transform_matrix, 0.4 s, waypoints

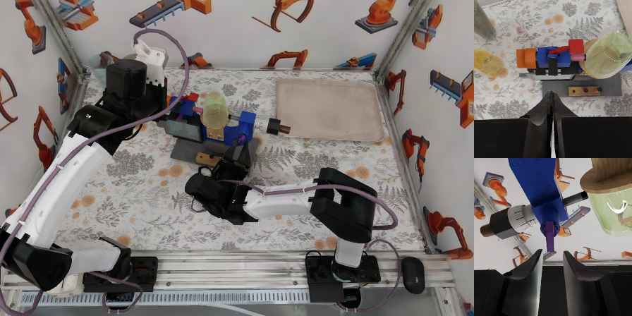R 289 -20 212, 97 -19 -14, 24 90 38, 23. L 342 170 322, 83 -24 -51, -27 -96 1, 0. Camera -172 7 954, 49 -2 -87, -1 -100 2
right matrix: -0.056 0.236 0.970 0.289 0.398 0.896 -0.195 -0.020 -0.915 0.376 -0.144 0.212; gripper: 0.023
left matrix: 0.489 -0.268 0.830 0.342 -0.130 -0.963 -0.235 0.170 0.863 0.007 -0.506 0.322; gripper: 0.000

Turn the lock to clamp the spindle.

right matrix: -0.070 0.238 0.969 0.302 0.393 0.899 -0.192 -0.022 -0.917 0.367 -0.156 0.200; gripper: 0.022
left matrix: 0.489 -0.269 0.830 0.342 -0.130 -0.963 -0.235 0.170 0.862 0.007 -0.506 0.322
